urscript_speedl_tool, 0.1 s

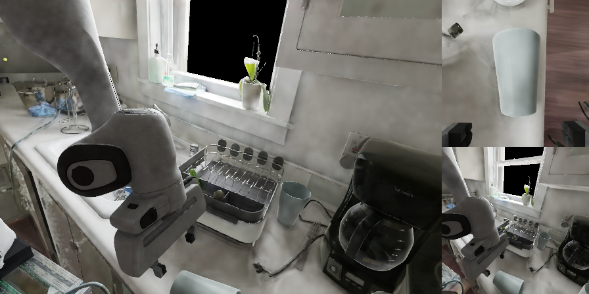R -44 382 297, 28 95 -16, -50 0 -87, 78. Camera 496, 5 43 90, 99 -12 0

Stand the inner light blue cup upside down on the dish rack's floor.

speedl(in_tool([0.006, 0.012, 0.145, 0.01, -0.01, -0.07]), a=5)
rq_move(0)
